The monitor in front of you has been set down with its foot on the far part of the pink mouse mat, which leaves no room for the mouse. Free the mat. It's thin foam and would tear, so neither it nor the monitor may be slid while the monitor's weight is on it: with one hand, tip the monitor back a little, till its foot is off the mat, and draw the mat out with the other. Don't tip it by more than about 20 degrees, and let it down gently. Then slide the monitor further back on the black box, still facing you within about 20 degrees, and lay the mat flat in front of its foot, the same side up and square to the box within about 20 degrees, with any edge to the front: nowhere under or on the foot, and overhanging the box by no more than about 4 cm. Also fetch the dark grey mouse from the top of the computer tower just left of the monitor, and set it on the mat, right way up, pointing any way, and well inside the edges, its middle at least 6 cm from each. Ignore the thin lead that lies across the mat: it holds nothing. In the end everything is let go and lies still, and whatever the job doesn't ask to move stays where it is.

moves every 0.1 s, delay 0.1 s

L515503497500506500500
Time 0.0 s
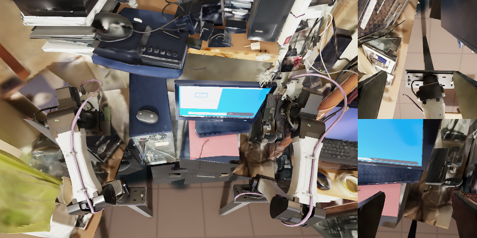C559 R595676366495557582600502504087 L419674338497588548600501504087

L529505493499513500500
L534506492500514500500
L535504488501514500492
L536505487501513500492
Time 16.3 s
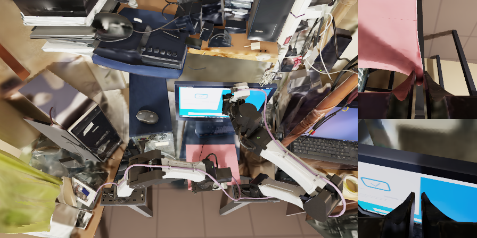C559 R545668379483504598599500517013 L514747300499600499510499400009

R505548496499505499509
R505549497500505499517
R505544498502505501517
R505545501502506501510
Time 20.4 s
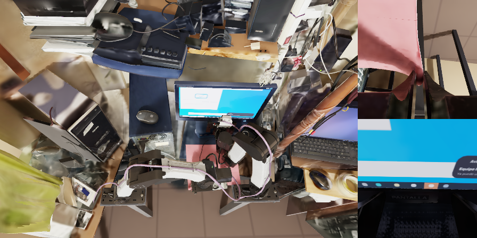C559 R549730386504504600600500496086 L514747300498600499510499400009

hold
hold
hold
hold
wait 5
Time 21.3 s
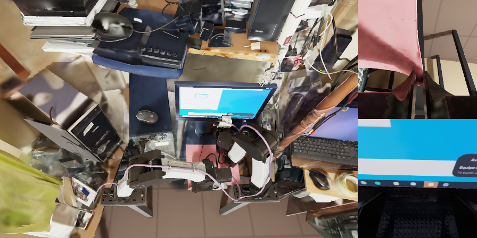C559 R550731385504505600600499496086 L514747300498600499510499400009

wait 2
R501494504502501502500
R501490508504502503500
R501485512506503505500
R500479516507505506500
R499476518509505507500
R500472520510506509500
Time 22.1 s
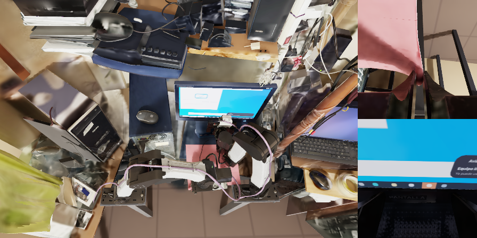C559 R550731386505505600600498495086 L514747300498600499510499400009

R502470522511506509500
R503467523512507510500
R504466524512507510500
R505464525513508511500
R505463525513508511500
R506462526514508511500
R507461527514508512500
R507460527515509512500
R508459528515509512500
R509458528516509513500
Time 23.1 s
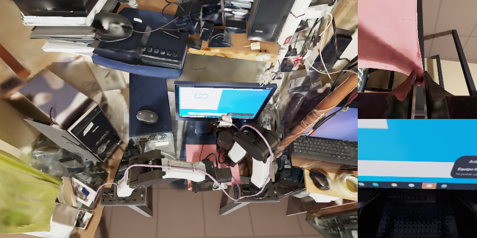C559 R550731386504505600600498496086 L514747300498600499510499400009

R510457529516509513500
R511457530516510513500
R511457531516510513500
R509457532516510513500
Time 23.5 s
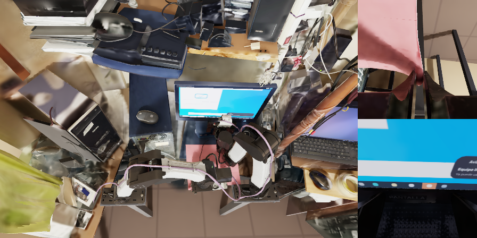C559 R550731386504506600600498496086 L514747300498600499510499400009

R508456533516510513500
R508456534517510513500
R509456535517510513500
R509456536517510513500
R509455537517510513500
R509455538517510513500
R510455538517510513500
R510450544519511515500
R505453540518509514500
R504455536518509514500
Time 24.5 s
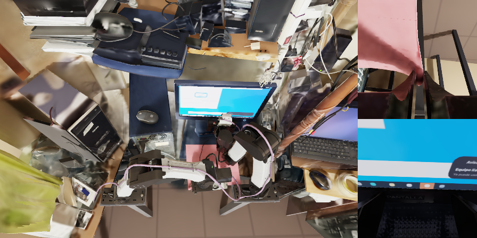C559 R551731387505506600600497495086 L514747300498600499510499400009

R506452539518510515500
R504454537518509514500
R506452539519510515500
R505453538518509515500
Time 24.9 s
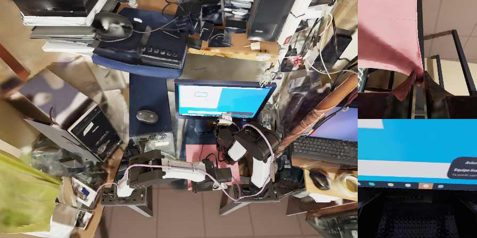C559 R551731388506506600600496494086 L514747300498600499510499400009

R505454537518509515500
R505451541519510516500
R503453539519508515500
R502447545520510517500
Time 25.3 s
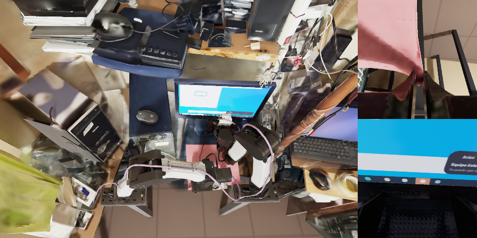C559 R552732388507508599600494494086 L514747300498600499510499400009

R497448542521508517500
R500500500500500500500
R500500500500500500500
R503504495
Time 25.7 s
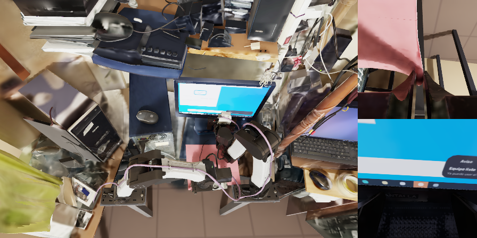C559 R552732389508508599599493493086 L514747300498600499510499400009

R500497501
R498496501
R498496501
R494486507506501507500
R489476513511502512500
R489470517513503513500
R492467520514504514500
